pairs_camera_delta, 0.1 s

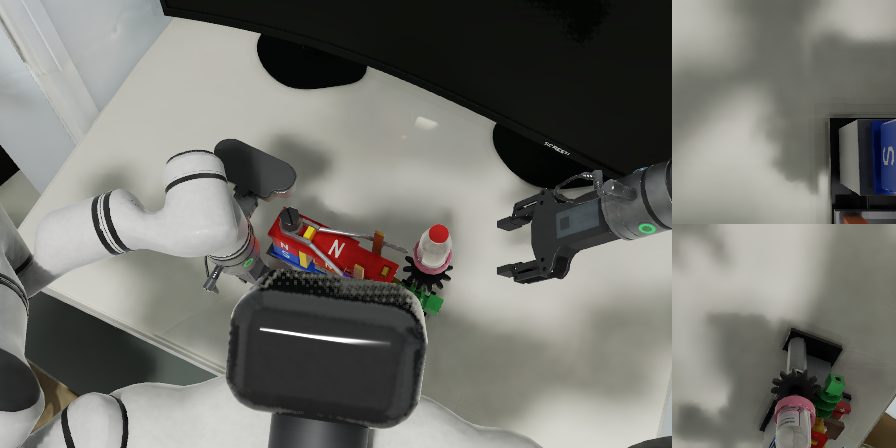R 187 24 755, -51 26 82, -8 94 -34, 46. L -107 76 957, 6 31 95, 89 42 -20, 28. Camera 981, 0 -42 -91

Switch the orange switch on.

R: position x=+29 y=+14 z=-21 rotation rx=+1.6 ry=-5.4 rz=+6.9 grip=+1 | L: position x=+0 y=+0 z=+0
